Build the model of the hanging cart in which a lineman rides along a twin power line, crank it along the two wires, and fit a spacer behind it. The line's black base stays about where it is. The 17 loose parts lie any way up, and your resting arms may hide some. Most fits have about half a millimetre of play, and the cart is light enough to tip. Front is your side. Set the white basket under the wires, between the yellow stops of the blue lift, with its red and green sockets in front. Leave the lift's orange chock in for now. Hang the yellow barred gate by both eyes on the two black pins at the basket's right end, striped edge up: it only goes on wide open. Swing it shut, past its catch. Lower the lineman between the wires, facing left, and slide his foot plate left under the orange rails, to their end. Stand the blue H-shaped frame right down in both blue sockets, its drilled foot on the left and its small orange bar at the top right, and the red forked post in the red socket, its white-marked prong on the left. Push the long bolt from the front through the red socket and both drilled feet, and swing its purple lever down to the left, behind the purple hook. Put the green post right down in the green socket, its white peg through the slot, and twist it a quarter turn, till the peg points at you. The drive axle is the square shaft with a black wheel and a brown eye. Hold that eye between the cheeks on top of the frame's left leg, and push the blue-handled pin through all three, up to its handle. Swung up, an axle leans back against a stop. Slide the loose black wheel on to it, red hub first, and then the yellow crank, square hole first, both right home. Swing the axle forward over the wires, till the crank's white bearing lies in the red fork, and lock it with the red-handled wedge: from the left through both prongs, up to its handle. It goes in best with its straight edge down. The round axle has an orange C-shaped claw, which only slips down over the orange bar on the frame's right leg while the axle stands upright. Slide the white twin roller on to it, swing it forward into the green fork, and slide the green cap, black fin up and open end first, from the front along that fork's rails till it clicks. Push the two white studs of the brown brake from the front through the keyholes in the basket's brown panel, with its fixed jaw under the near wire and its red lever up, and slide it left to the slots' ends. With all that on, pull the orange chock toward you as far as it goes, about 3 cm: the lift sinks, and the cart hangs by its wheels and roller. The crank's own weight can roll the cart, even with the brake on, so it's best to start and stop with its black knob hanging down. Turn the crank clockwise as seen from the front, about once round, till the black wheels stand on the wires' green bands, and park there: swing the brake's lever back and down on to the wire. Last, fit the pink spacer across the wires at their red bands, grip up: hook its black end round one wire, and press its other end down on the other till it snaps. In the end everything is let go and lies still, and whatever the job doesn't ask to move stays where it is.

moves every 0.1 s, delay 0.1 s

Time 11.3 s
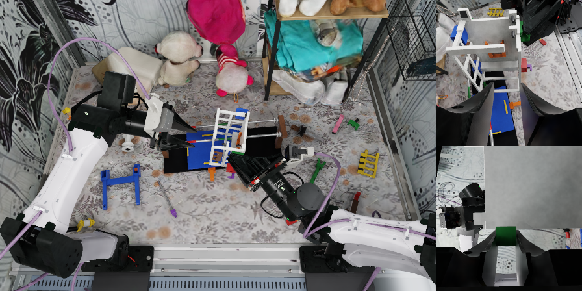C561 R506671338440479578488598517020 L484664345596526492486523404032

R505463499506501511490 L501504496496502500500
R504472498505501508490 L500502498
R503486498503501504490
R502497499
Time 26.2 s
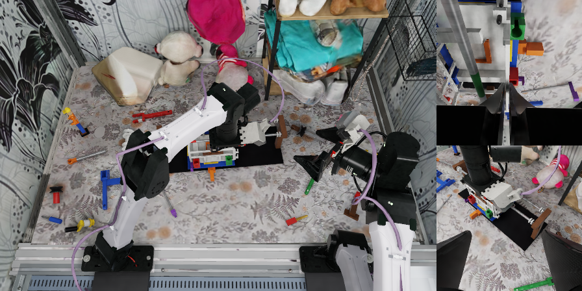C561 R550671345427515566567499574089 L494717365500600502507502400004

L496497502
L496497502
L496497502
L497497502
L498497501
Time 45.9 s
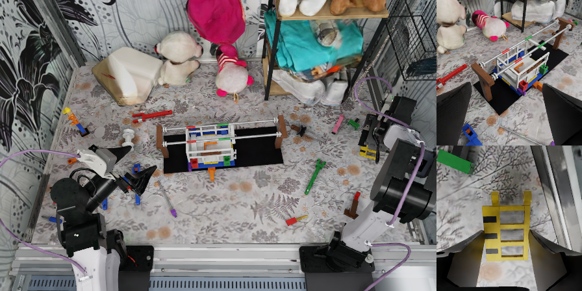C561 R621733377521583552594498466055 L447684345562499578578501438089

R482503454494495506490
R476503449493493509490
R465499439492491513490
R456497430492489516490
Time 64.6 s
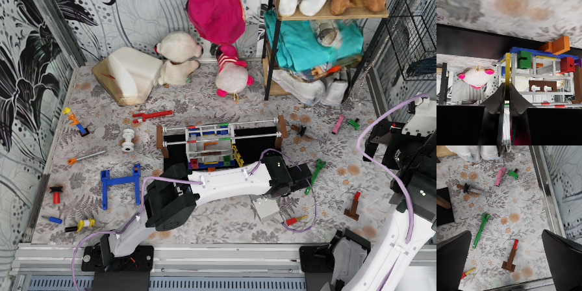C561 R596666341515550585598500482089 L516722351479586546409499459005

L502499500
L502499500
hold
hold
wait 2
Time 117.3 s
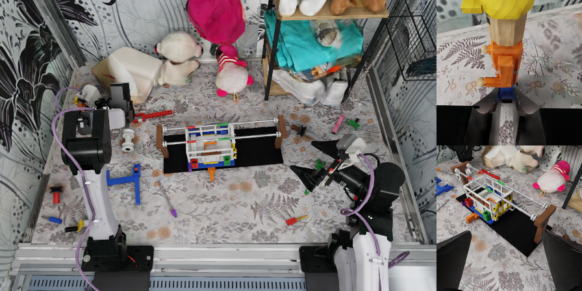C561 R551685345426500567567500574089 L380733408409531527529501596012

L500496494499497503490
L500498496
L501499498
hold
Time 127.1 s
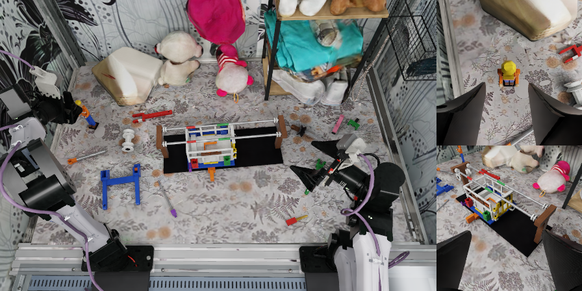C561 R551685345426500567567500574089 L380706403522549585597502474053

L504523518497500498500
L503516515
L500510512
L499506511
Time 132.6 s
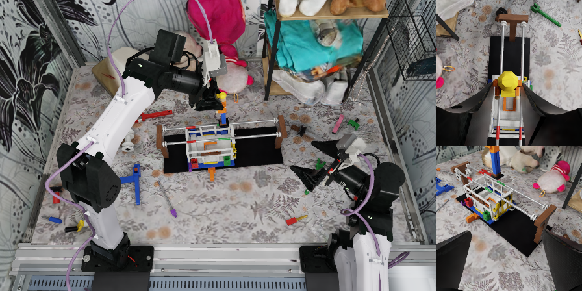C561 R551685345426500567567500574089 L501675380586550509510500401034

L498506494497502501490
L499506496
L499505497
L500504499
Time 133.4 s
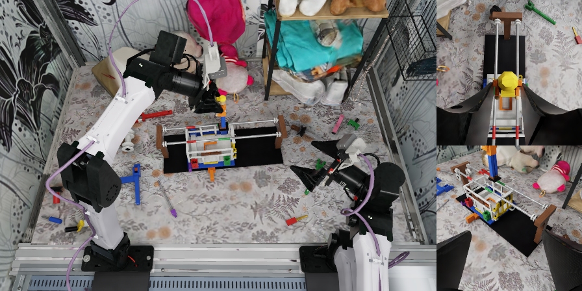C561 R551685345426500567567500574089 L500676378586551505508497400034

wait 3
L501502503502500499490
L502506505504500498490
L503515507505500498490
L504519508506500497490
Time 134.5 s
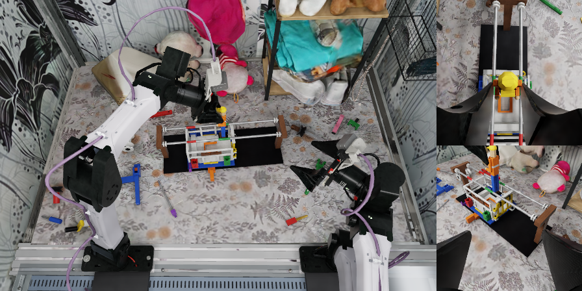C561 R551685345426500567567500574089 L500691379585552504508495400034

L502512506508499497490
L502511505508499497490
L501514503506499498490
L501516501504499499490
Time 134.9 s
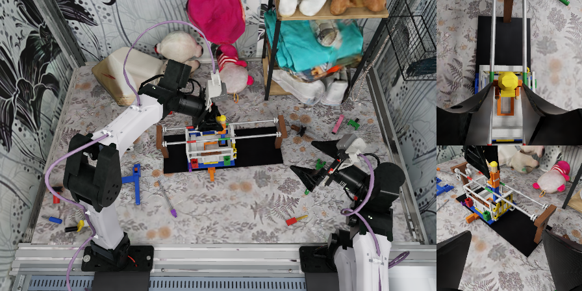C561 R551685345426500567567500574089 L500701379585552504508495400034

L501510501504499499490
L501507501503499499490
L501501502503499499490
L502497503503499499490
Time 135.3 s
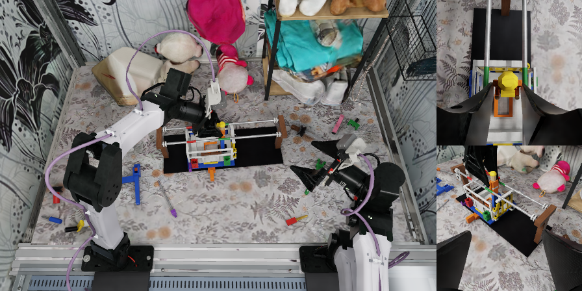C561 R551685345426500567567500574089 L499707378585552504508495400034

L501497502
L501497501
L500497501
L500497501
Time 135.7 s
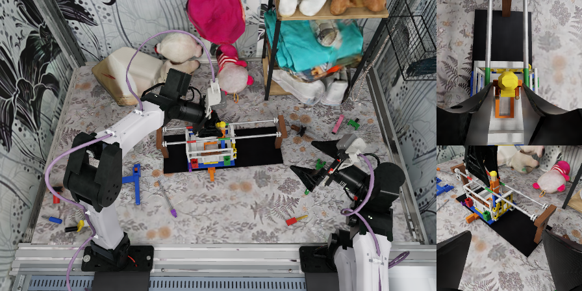C561 R551685345426500567567500574089 L500707378586552504508495400034

L500497501
L500497500
L500497500
L499497500
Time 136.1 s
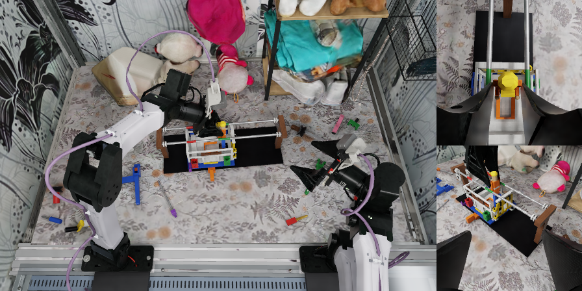C561 R551685345426500567567500574089 L500707379586551505508496400034

L499497500
L499498500
L499498500
L499498500
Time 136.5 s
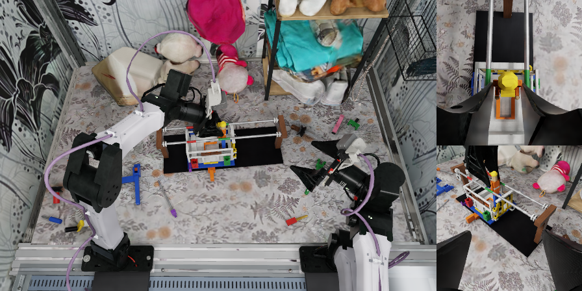C561 R551685345426500567567500574089 L500707378586552505508496400034

L499498500
L499498500
L500498500
hold
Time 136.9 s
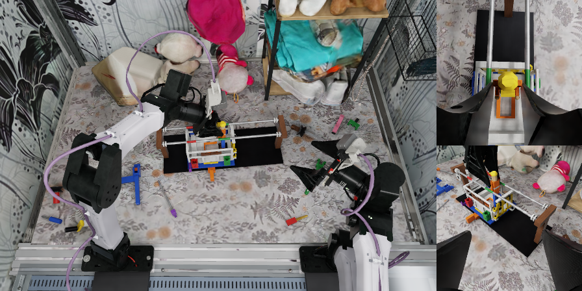C561 R551685345426500567567500574089 L500707378585552506509496400034

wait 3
L501499500
L502500500
L503501500
L503501500
L503502500
L503502500
L503502500
L503502500
L502502500
L502502501
L501502501
hold
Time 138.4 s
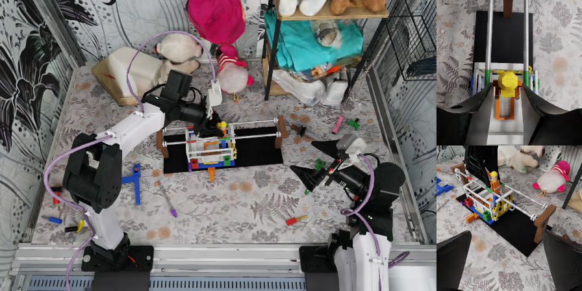C561 R551685345426500567567500574089 L500707378586552506509497400034

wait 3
L498501500
L497501501
L495501501
L494501500
L493501499
L492501498
L491501498
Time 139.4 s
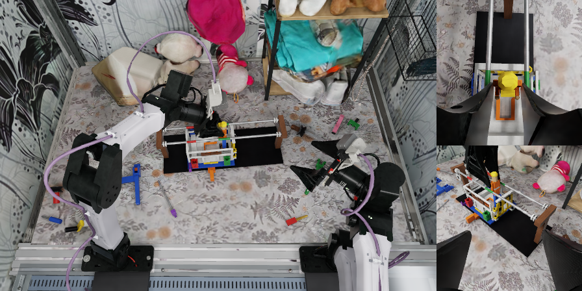C561 R551685345426500567567500574089 L500707378586551506508497400034

L489501498
L488501498
L487501499
L488500499
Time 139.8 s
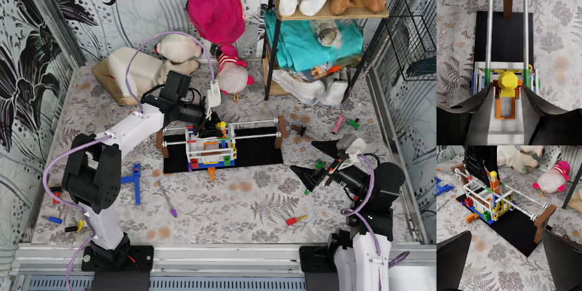C561 R551685345426500567567500574089 L500707378586551506508498400034

L490500498
L491500497
L492500497
L492500497
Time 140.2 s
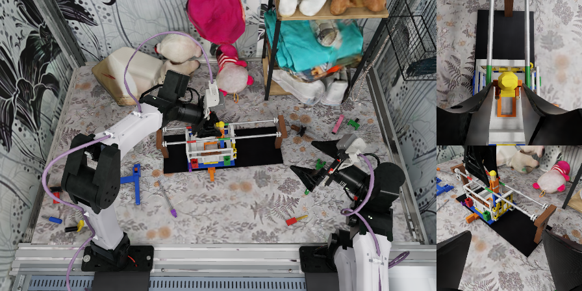C561 R551685345426500567567500574089 L499707379586551506508498400034

L492500498
L493500498
L496500498
L499500498
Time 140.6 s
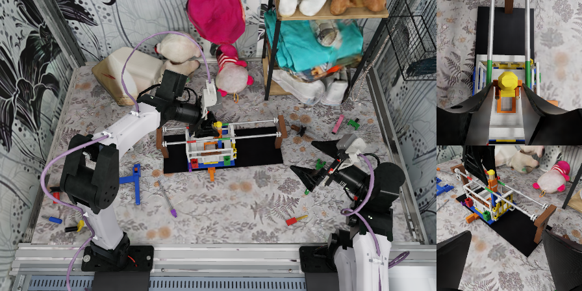C561 R551685345426500567567500574089 L497707378586552506508497400034

L501500498
L501500498
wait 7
L498500498
L496500497
L492500497
L488500497
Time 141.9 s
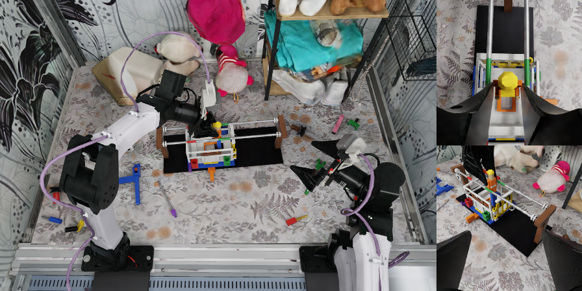C561 R551685345426500567567500574089 L496707378585552506508498400034

L485500497
L484500496
L485499496
L485499497500502499490
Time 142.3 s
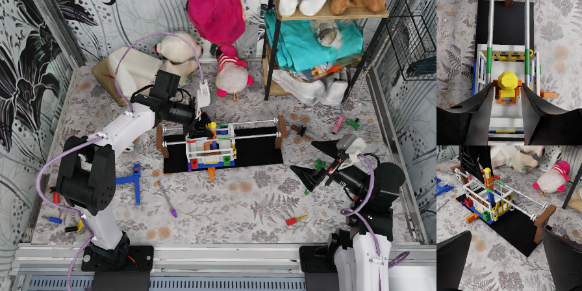C561 R551685345426500567567500574089 L492707378585552506509497400034

L488499497
L491498498
L495498498
L498498498
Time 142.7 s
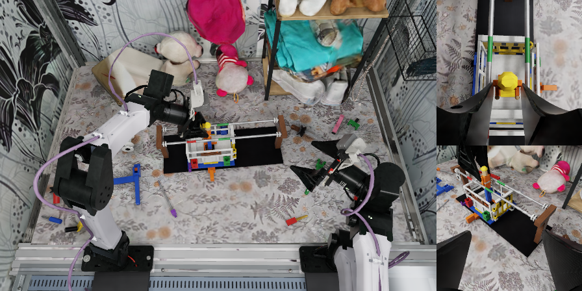C561 R551685345426500567567500574089 L488707378586551505508497400034

L499498499
L499498499
L499498499
hold
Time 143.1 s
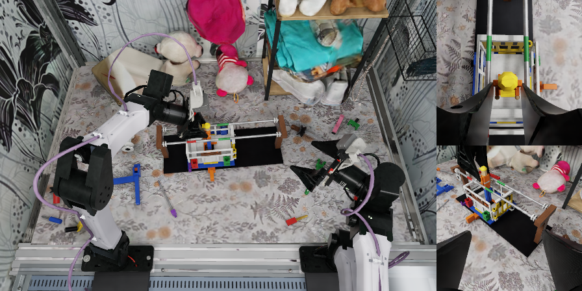C561 R551685345426500567567500574089 L488707377586551505507498400034

hold
hold
L500499500499499500514
L500499500499499500506
L500499500499499500506
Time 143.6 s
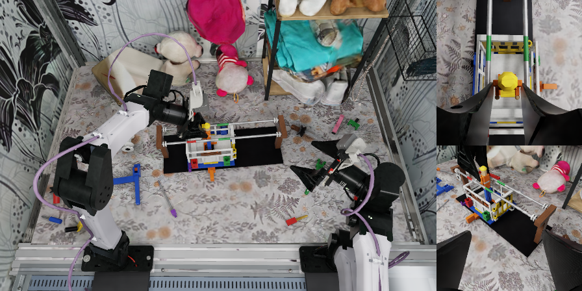C561 R551685345426500567567500574089 L488707377586551504507497400038

L500499504
L501500505
L501500505
L501500505
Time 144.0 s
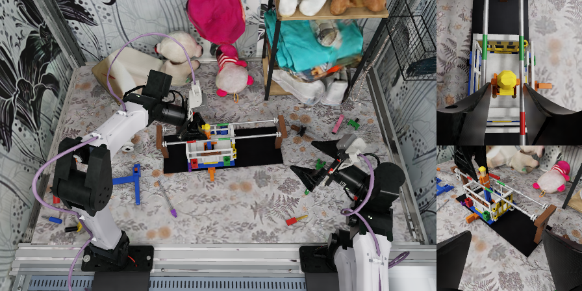C561 R551685345426500567567500574089 L488706376586551503507495400040

L500499504
L498497502502500501500
L495493500501500501500
L492488498500501501500
L489483497499501501500
L488479496
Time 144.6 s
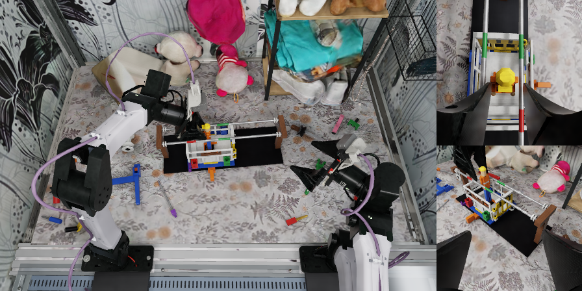C561 R551685345426500567567500574089 L487705376586551503508493401040

L488476495500502501500
L488475493
L486471495502501500500
L483469496505500499500
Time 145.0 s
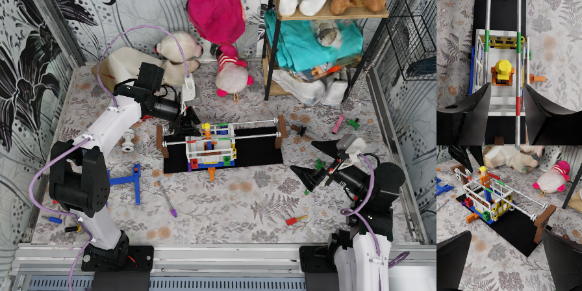C561 R551685345426500567567500574089 L483699375585552503509492401040

L468472492504490500500
L455477488504481501500
L438494483502468503500
L426511483500459505500
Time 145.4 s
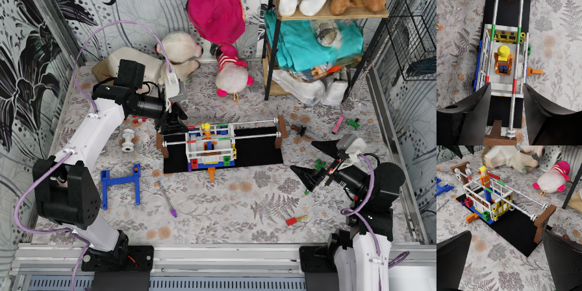C561 R551685345426500567567500574089 L473690372585551515519496402040

L423529489498454507500
L423537495497453507500
L424544498497451507508
L422547498497450506508
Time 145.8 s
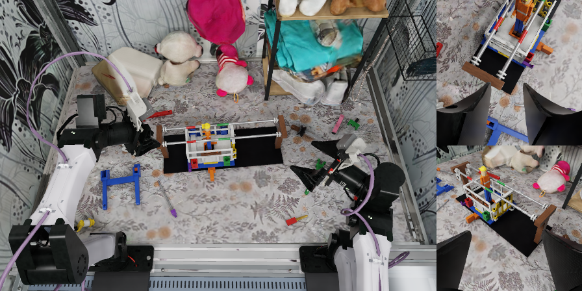C561 R551685345426500567567500574089 L448697363566555551563496422042

L420548498498448506512
L418546499499448507506
L418546498499448507510
L418546496499449507506
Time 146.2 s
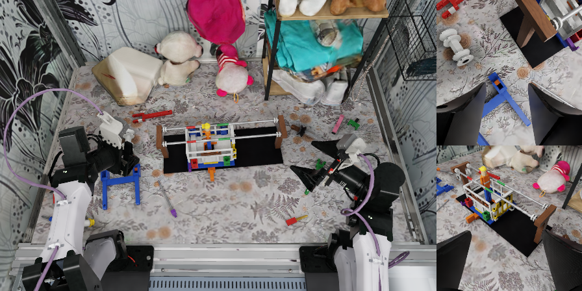C561 R551685345426500567567500574089 L426712358533560573592497462054

L426542495499455507510
L434537495500461507506
L451530495499471505508
L464527494497478503505
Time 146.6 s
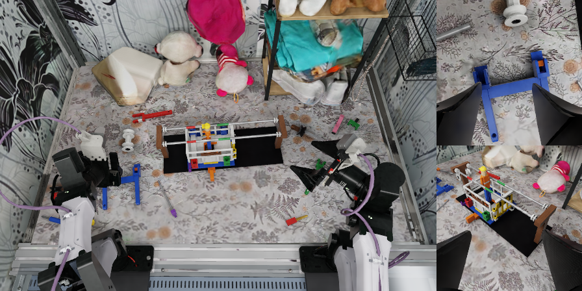C561 R551685345426500567567500574089 L411724354504563578600498496064

L475521496497485502505
L481517497497489502500
L486511498498492503500
L488508499498494503500
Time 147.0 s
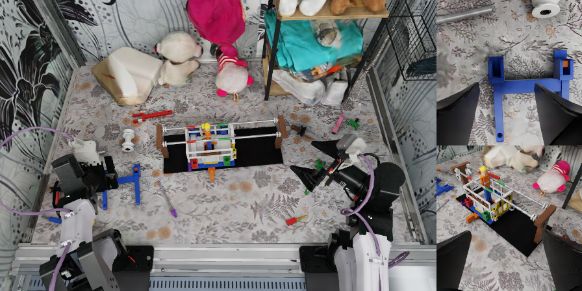C561 R551685345426500567567500574089 L406729353495565576600497509069

L490507500498495503500
L490507500498496503500
L491507500498496503500
L491507500498497503500
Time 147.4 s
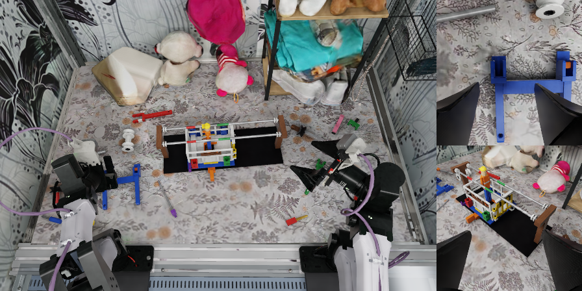C561 R551685345426500567567500574089 L405729353493565576599498511069

L492506499499497503500
L495503499
L497501500
L498499500
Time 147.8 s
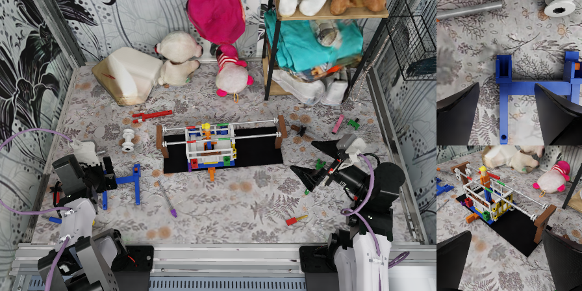C561 R551685345426500567567500574089 L403731352490566574599500514069

hold
hold
hold
L498497508504501502490
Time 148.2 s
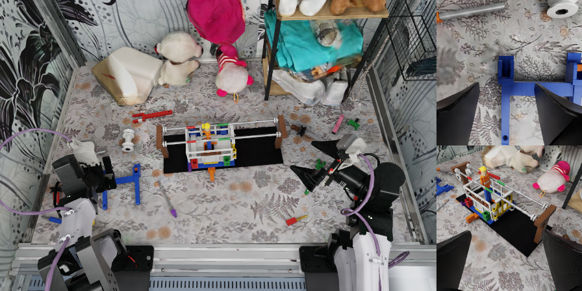C561 R551685345426500567567500574089 L403731352489566575599500514069

L494494517507501503490
L492501522508501503475
L493509524507500502482
L497516518503500500487
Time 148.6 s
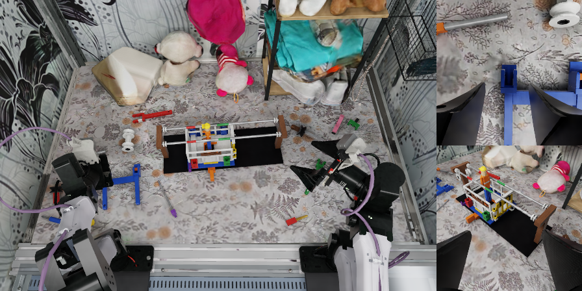C561 R551685345426500567567500574089 L401732356488563577599502514049

L500517514500501499500
L501511510500501499500
L504509507499501499500
L504503505
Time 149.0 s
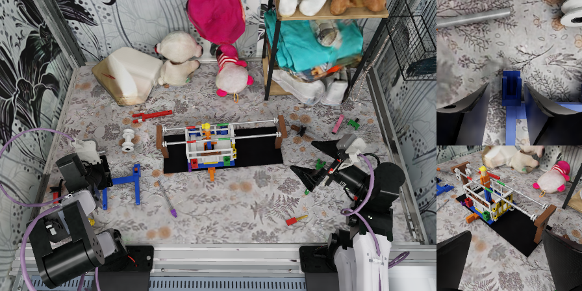C561 R551685345426500567567500574089 L400738358488565575599501515042

L504501504
L503500503
L503500503
L504500502
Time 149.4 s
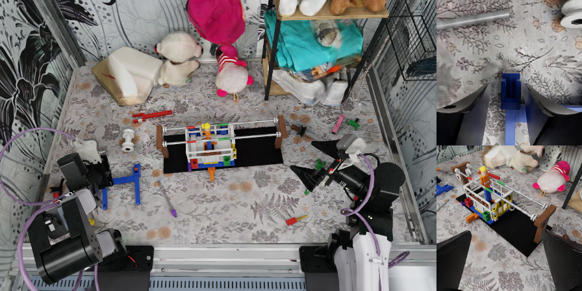C561 R551685345426500567567500574089 L400739358488565575599501515042

L504501502
L503500502500500499460
L502500501500500499460
L500499501500500500472
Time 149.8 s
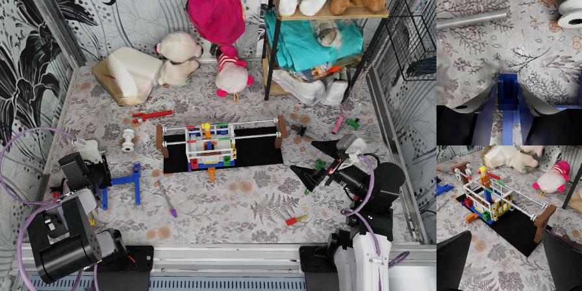C561 R551685345426500567567500574089 L401739359489565575599500514025

L500499501500500500478
L500499501500500500478
L500499501500500500478
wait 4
R500499506494506505500 L503501494497501498490
R499499512488511509500 L506503488493501497490
R490496519477515517494 L509492486492502497490
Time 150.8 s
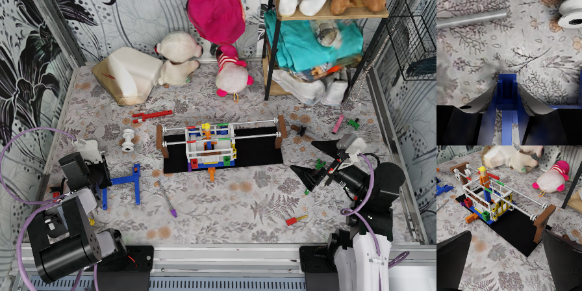C561 R551685345427500568568502573089 L401739359489565575599500515023

R483492523469518522494 L512480484493504498490
R472487527460520526480 L521462487500511505490
R467487528454522527484 L528449491506519511490
R461487528451526527474 L538439492512525516490
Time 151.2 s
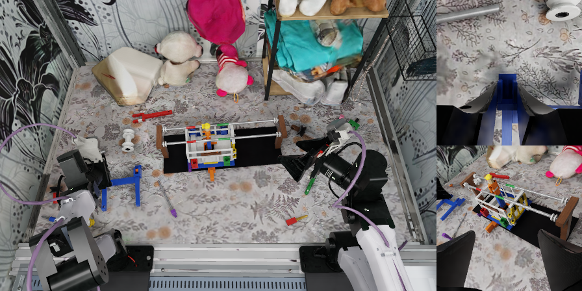C561 R540684349430508571569535564074 L405732356492567574599501510023

R459488527450529525484 L541435493514527518490
R455487525452533522484 L543428497519527520490
R453486524454536520494 L543423502522527521490
R448484521460537517500 L544421505525526522490
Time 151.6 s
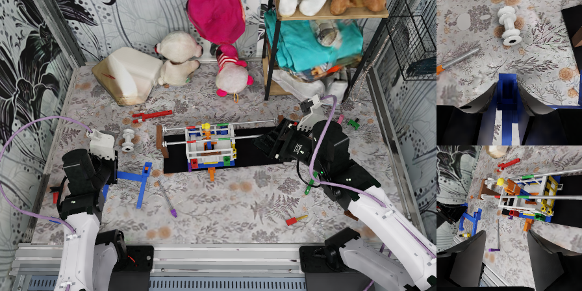C561 R522681354438533571566571524050 L419710356504549587597519484023

R444482518466538514500 L545419507528525523490
R446482515476533511500 L549414510533525522490
R449482512483528510500 L551409514538524520490
R464486508491519507500 L554403518544524518490
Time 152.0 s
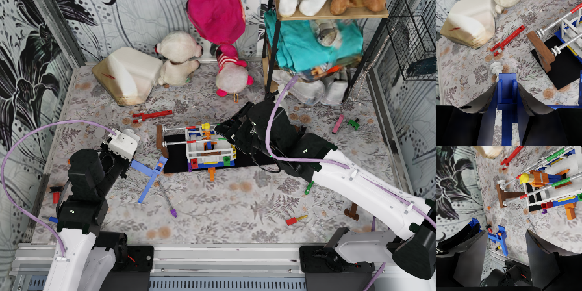C561 R498675357451551570559579484048 L437688357527528592582543463023

R473486504496511506500 L556398520548524515490
R488489504499507504500 L559404521548524513490
R497490504500505503500 L560408520548524511490
R501492505501504502500 L554422519542521507490
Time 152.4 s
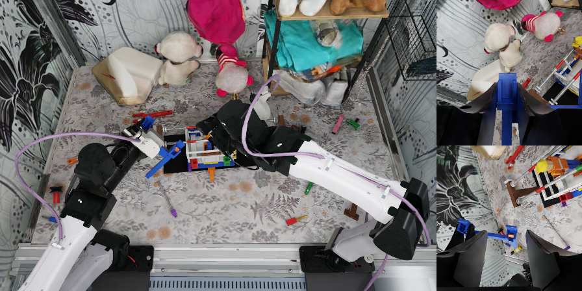C561 R489674357455554571554580473048 L455668363550503587564566461023

R501492504502504501500 L546432518537518504490
R500492504502503501500 L531452513526512502490
R500492504502503501500 L520466508518508501490
R500493504502502501500 L511470501514505500490
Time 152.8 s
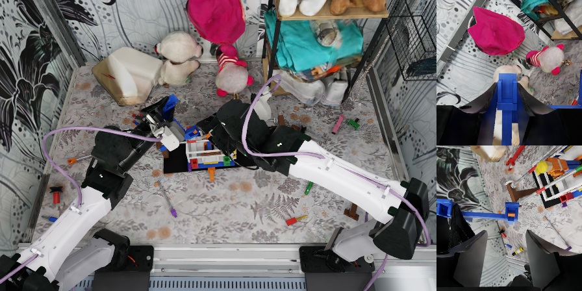C561 R489673357456554572553580472048 L469661372564490576552578465023

R500496503 L505473498511503500490
L502475497510501499490
L500476497509501499490
L500478498508500499490
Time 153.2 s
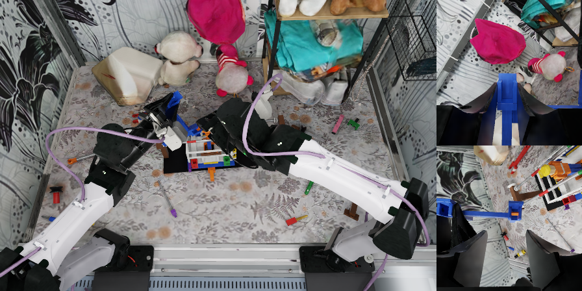C561 R489672358457553573552581472048 L472659372567488573551579467023

L499480498508500499490
L499482498507500499490
L499487499505500499490
L499493499
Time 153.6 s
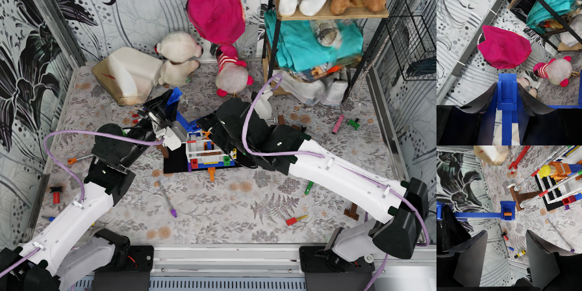C561 R489672358457553573552581472048 L472655372567483572551581471023

L499497500
hold
hold
L499502500
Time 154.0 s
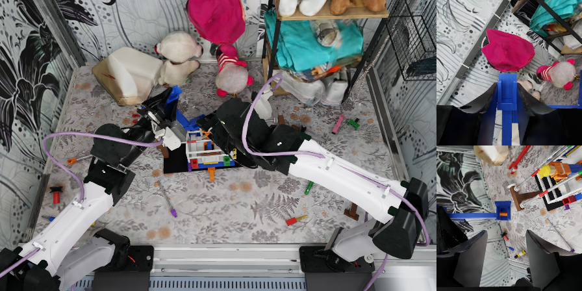C561 R489672358457553573552581472048 L472654371568482571551581472023

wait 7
R497501506501501501493
R494501512501503501493
R491506518501503500492
R489509522501503500500 L500502500
R493510519 L500503500
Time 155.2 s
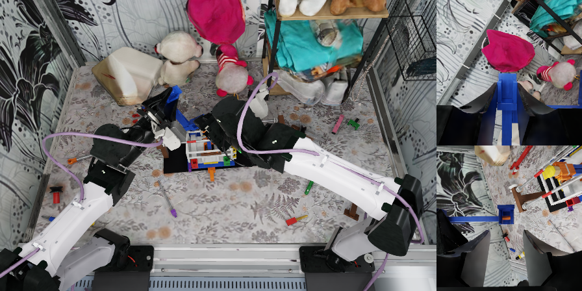C561 R487673360457553573552581472040 L472654371568481571551581472023

R498508517 L501502500
R502502512 L500503500
R503500509 L500502500
R503501506 L499502501
